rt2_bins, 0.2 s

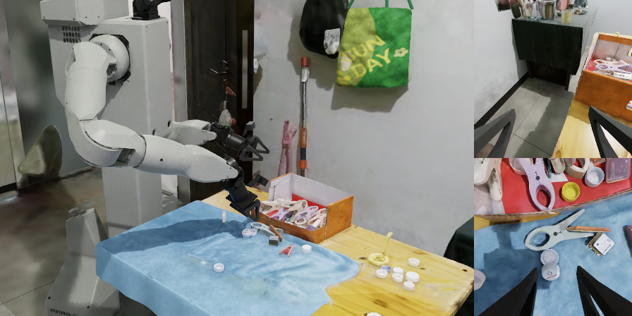R 531 -136 78, 29 36 -89, 80 -60 1, 46. L 450 248 155, 95 2 -32, 1 -100 -1, 90. Camera 1060 -1711 889, -32 88 -34, 94 35 0

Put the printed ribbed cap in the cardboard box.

0 124 127 123 127 130 128 122 128 128 128 128 128 128 2
